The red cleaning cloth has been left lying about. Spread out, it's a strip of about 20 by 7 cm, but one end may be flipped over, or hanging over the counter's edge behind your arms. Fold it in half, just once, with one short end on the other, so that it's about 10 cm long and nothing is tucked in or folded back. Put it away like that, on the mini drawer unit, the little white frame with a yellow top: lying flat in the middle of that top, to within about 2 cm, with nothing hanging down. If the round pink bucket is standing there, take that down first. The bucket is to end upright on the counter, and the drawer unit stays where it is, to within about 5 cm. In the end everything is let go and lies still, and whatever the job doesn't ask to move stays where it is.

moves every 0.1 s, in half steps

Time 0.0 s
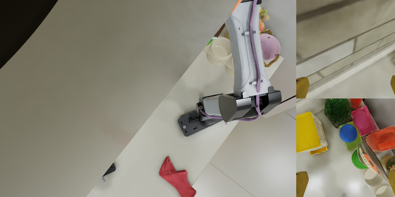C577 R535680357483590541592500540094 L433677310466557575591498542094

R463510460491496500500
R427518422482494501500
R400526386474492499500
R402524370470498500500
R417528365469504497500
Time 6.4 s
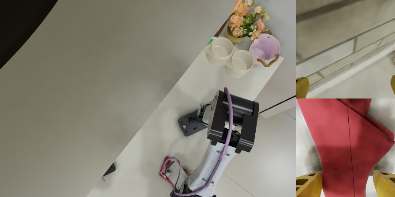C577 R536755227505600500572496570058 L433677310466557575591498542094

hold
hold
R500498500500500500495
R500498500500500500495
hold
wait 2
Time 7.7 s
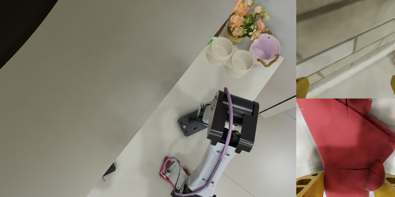C577 R536755227505600500572496570052 L433677310466557575591498542094

R500498500500500500507
hold
hold
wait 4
R499474497
R499450497
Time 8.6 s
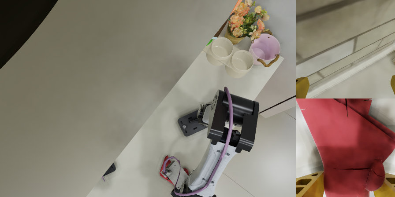C577 R536754228505600501572496570052 L433677310466557575591498542094

R498452495
R499468497
R502492505
R503500508
R501502503
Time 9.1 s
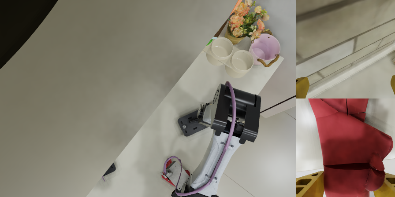C577 R536749227505600500572497570052 L433677310466557575591498542094

hold
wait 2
R499460497
R501418498
R494386504
R491374516
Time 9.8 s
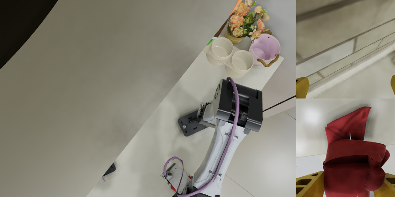C577 R535737225504600497572499570052 L433677310466557575591498542094

R474394550508500501500
R459412574514500502500
R435432603515498505500
R420440618516496509500
R412446630515494511500
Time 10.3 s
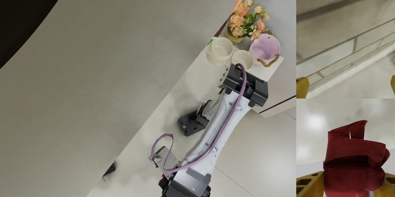C577 R523720238502600500576499565052 L433677310466557575591498542094

R413448632515492511500
R421450635513490510500
R426450638512490507500
R437450643512492507500
R445450644512492507500
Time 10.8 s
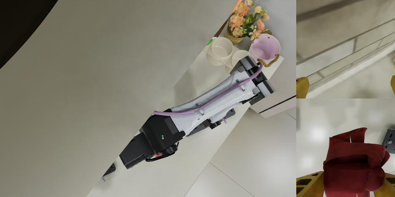C577 R506711266498600504581499559052 L433677310466557575591498542094

R461456649512492507500
R471458651513492506500
R483462652513490506500
R489462653513490506500
R503468652511488505500
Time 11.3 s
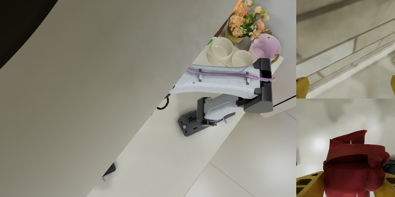C577 R502703297496600508586499552052 L433677310466557575591498542094

R511470653513486506500
R523476652511484505500
R525478651511482505500
R525482651511480505500
R523482652510478507500
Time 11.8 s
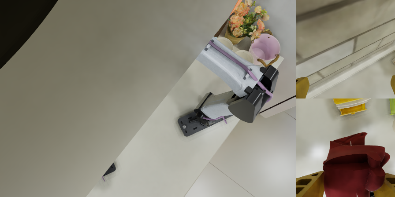C577 R510699328495599512588498548052 L433677310466557575591498542094

R506488605508478506500
R489492559508478508500
R478496521506480507500
R479496513506488507500
R482496512506492507500
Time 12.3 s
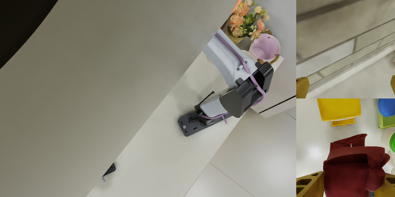C577 R512698337494599513584498554052 L433677310466557575591498542094

R482496512506494507500
R484496512504496506500
R487496510504498506500
R490498507
R495502502
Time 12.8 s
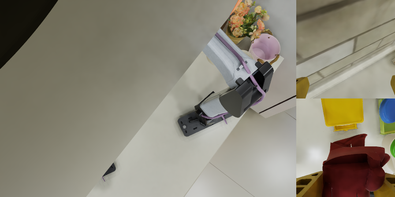C577 R510697338491598515583499556052 L433677310466557575591498542094

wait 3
R503502499
R503502499
R503502499
R503502499
R503502499
R503502499
R495526502493500495500
R486548507491500491500
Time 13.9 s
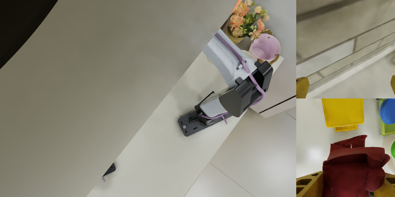C577 R510699339491599514583499556052 L433677310466557575591498542094

R476560516489500491500
R468558523490500493500
R459536539493500497500
R455520548495500498500
R449508556
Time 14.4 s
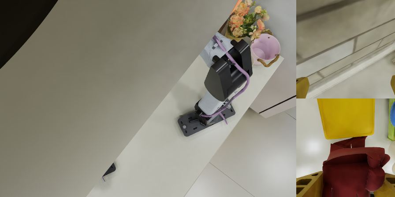C577 R503709345498600506582499557052 L433677310466557575591498542094

R450500559500500500500
R453506556
R457512553
R464524547503502503500
R464526547507502505500
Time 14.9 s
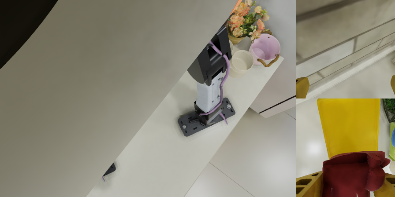C577 R493713355498600506582499557052 L433677310466557575591498542094

R465530546513502510500
R463534549520500515500
R469536545525500518500
R474542539527500518500
R484526526519502513500
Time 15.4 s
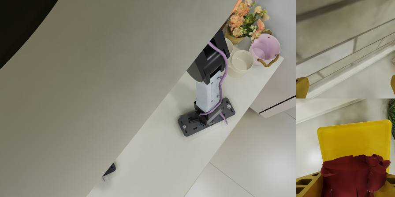C577 R488722361490599514582500557051 L433677310466557575591498542094

R490496522517502510500
R493488516512502507500
R498488510509500504500
R501488507507500503500
R502488505507500503507
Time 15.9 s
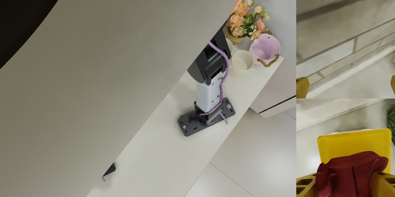C577 R487723363488598518582500557050 L433677310466557575591498542094

R502488505505502502500
R503490503
R503492503
R501494503
R502496501
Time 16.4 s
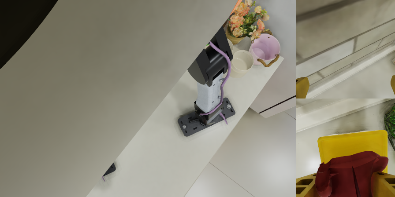C577 R487722363487597520582500557049 L433677310466557575591498542094

hold
hold
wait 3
R500498500500500500523
R500498500500500500523
R500498500500500500513
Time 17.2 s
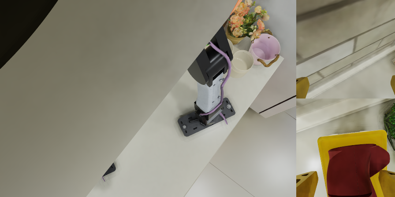C577 R487721363487597520582500557071 L433677310466557575591498542094

hold
hold
hold
R501468498
R501436498
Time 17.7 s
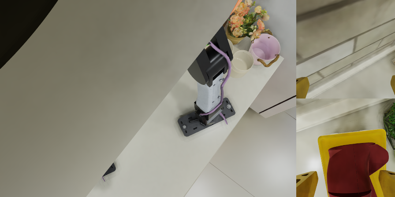C577 R487719363487597520582500557072 L433677310466557575591498542094

R511410485
R526404470
R548412445493500495500
R558410432492500492500
R543442447494500493500
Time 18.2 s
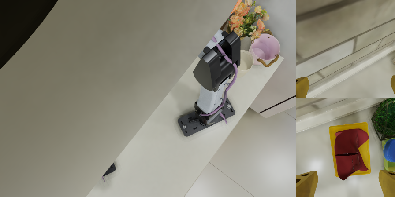C577 R491699358484596523583500556072 L433677310466557575591498542094

R528476466494500493500
R512506483492500492500
R501516492492498492500
R497516497493498495500
R496514500495498496500
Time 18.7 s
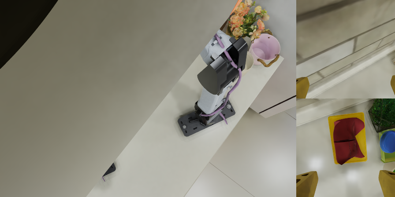C577 R495696355486597522583500556072 L433677310466557575591498542094

R493514501
R493512501
R495508502
hold
hold
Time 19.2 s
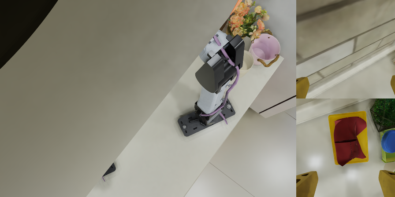C577 R494697355487597520582499557072 L433677310466557575591498542094

hold
hold
hold
hold
hold
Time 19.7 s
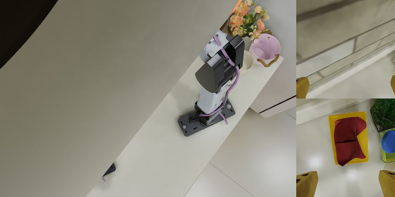C577 R494697355487597520582499557072 L433677310466557575591498542094

hold
hold
hold
hold
hold
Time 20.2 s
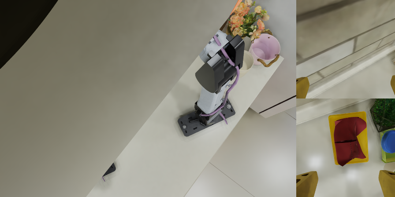C577 R494697355487597520582499557072 L433677310466557575591498542094

hold
hold
hold
hold
hold
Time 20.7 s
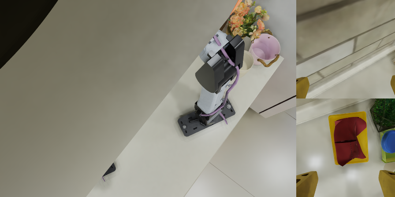C577 R494697355487597520582499557072 L433677310466557575591498542094

done
